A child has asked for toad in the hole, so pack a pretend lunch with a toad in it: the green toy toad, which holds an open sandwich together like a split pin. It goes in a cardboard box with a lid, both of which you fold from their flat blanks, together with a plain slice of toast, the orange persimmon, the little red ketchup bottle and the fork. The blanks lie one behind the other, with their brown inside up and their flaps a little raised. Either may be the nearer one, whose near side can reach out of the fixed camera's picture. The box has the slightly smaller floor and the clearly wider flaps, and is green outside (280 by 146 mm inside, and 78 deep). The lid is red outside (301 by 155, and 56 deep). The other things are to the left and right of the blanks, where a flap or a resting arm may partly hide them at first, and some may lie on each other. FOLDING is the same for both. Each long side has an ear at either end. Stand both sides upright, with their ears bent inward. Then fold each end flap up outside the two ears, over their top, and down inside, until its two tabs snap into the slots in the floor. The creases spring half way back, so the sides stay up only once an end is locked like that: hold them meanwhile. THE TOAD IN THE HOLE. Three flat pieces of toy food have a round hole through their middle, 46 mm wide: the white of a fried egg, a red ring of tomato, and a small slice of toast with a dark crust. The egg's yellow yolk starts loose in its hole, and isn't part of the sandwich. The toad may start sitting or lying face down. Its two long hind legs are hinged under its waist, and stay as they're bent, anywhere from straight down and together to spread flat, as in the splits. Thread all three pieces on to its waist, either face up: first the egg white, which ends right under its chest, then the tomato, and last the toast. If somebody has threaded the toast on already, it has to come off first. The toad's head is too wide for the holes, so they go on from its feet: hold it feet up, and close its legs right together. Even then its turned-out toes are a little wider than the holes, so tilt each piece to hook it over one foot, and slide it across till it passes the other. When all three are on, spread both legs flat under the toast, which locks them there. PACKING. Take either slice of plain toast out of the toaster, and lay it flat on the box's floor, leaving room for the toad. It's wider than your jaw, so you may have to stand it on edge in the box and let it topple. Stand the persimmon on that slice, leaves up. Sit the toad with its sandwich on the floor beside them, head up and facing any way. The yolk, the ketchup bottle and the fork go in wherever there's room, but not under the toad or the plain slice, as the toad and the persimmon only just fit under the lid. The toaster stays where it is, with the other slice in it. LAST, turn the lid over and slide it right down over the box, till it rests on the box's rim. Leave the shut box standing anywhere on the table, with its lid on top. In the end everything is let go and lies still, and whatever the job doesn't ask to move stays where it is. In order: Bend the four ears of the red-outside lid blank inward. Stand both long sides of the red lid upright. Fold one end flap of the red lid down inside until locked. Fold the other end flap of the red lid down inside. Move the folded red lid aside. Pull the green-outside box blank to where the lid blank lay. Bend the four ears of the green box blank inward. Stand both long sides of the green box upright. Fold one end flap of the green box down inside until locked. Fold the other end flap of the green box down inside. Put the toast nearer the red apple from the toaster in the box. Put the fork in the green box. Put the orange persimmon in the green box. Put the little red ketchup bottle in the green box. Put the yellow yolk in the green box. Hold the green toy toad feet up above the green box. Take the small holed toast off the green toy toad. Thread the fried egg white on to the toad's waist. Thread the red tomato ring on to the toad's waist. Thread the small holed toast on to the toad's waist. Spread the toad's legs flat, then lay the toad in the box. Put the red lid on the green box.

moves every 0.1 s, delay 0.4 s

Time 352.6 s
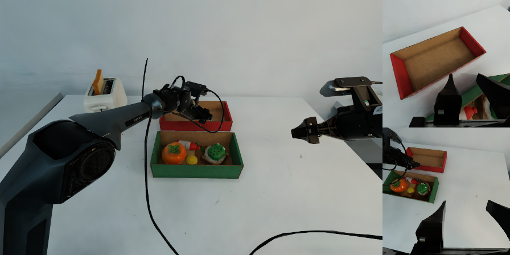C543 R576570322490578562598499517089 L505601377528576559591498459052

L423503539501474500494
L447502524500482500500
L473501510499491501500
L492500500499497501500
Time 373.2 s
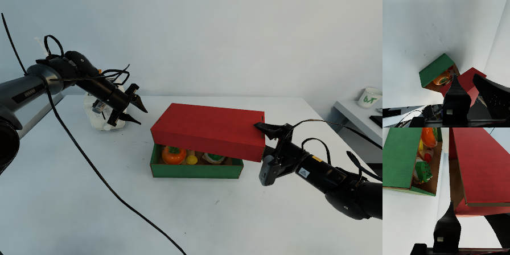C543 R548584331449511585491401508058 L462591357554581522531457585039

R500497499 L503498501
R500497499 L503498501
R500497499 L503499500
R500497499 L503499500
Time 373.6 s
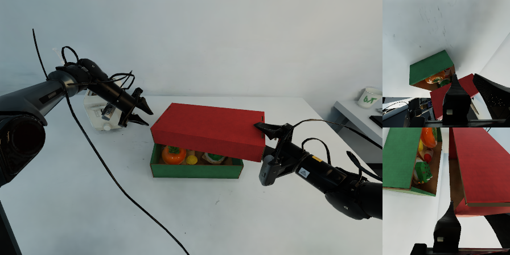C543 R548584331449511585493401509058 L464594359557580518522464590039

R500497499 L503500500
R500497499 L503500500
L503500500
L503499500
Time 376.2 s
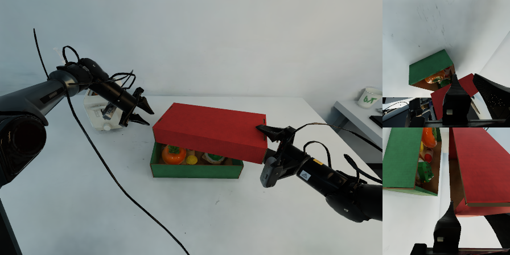C543 R550588331449512585496401511058 L465594359558580518523463590039

R501505501500501498532
R501506501499501498512
R501507501
R501507500
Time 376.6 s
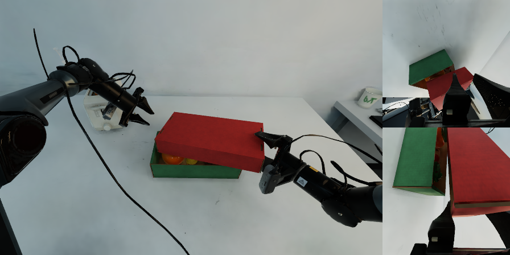C543 R550593331448511585497401511092 L465594359558580518523463590039

R500507500
R500507500
R499513501494500495500
R498519503490500492500
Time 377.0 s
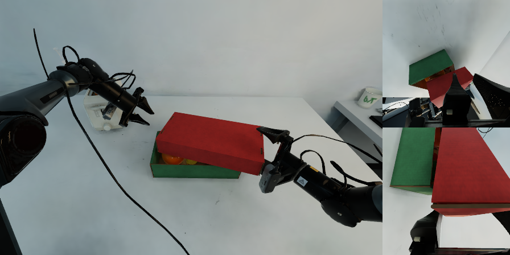C543 R551593331449510585497401510099 L465594359558580518523463590039

R498524504486500490500
R497525504485499489500
R496525504485499489500
R496525503485499488500
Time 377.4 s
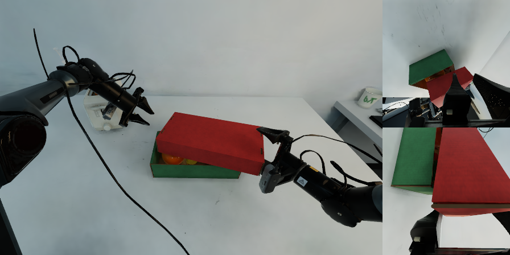C543 R551595332450516585494401515099 L465594359558580518523463590039

R497518502490499491500
R499511501494499494500
R507507487497499497500
R514506474498499497500
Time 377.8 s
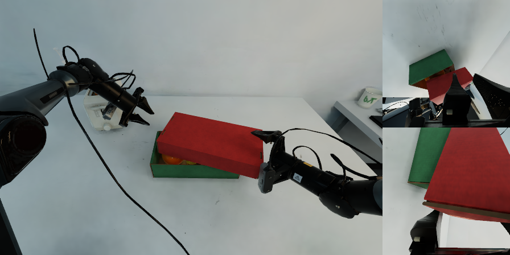C543 R550602333452533581484406529099 L465594359558580518523463590039

R519507465497499497500
R514507472498499498500
R511504476
R511501479
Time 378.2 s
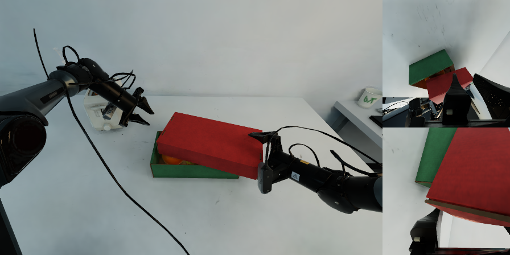C543 R552602330453536580482407531099 L465594359558580518523463590039

R511500479
R507502485
R505502488498499498500
R505502489
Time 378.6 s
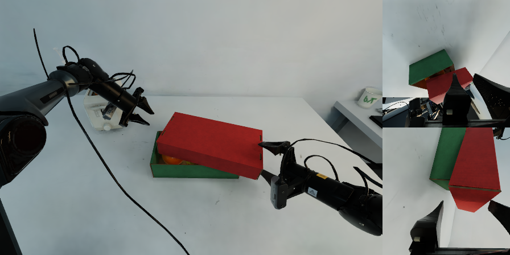C543 R557602321453536580482407531099 L465594359558580518523463590039

R506503489
R506504489497500499500
R505504490
R505503490
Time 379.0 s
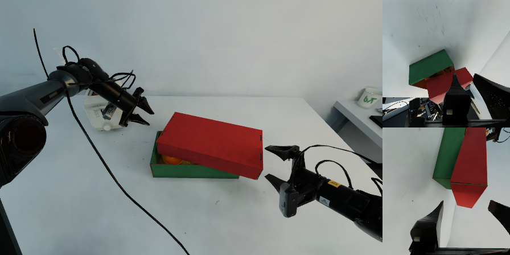C543 R559600317452536580481407531099 L465594359558580518523463590039

R505503491
R504504493
R502505495
R501505497
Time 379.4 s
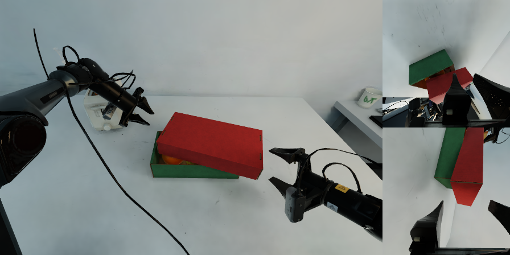C543 R561600314452537580481407532099 L465594359558580518523463590039

R501505498
R501505499
R501505499
R501504499
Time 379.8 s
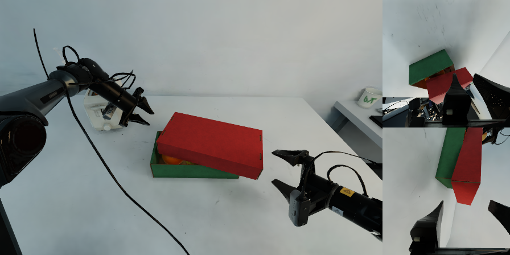C543 R561600313452537579481407532099 L465594359558580518523463590039

R502504499
R502505499
R502505499
R501505499
R501505499
R501505499
R501505499
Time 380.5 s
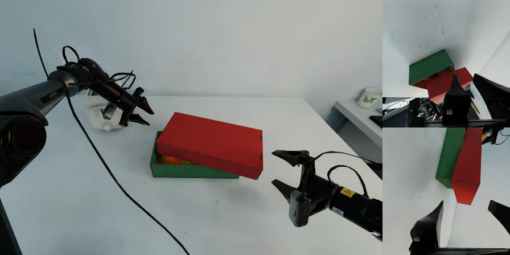C543 R561600313452537579481407532099 L465594359558580518523463590039

R523501517500511494495 L503501499
R545496534500521490495 L505501498501499501500
R565494545498531488488 L506502498502499502500
R575494546495536488491 L507503497502498502500
R574501536488538492485 L505501498503498502500
R570507527483538496489 L504501498504498503500
R551516513475534504485 L503501498504498503500
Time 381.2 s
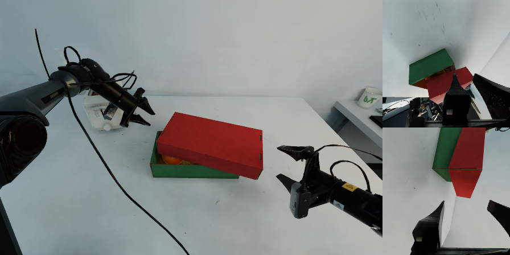C543 R574596323473538589482408534089 L467595358558580517524464590039

R532523503470529510489 L503501498504498504500
R501526493466520518485 L503501497504498504500
R478527487465513524489 L503501497504498504500
R448521483466501529485 L502501497504498504500
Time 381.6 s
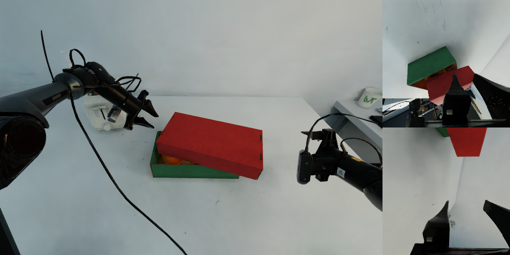C543 R594596333510552585498415552070 L470596357557580519524462589039

R430514481469494532490 L502501497504498503500
R419502480473486533488 L502501497504498503500
R413493479477482533492 L502501497504498504500
R437494483484484523495 L500500498504498503500
